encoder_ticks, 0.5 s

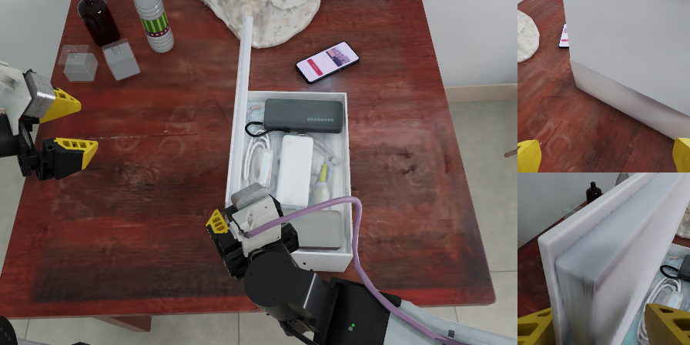R joints 71 79 59 1 39 13, 231 46 290, 83 50 -25, 51 -86 -3, 46. L joints 19 91 102 -81 60 66, 339 274 344, 44 -77 -47, -86 -51 2, 77. Camera 13 -15 846, 45 5 -89, 2 -100 -4
2860,2944,2725,2057,2490,2200,46,2260,3088,3214,1128,2733,2798,77

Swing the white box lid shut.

2746,2737,2568,1918,2330,2584,45,2260,3088,3214,1128,2733,2798,76
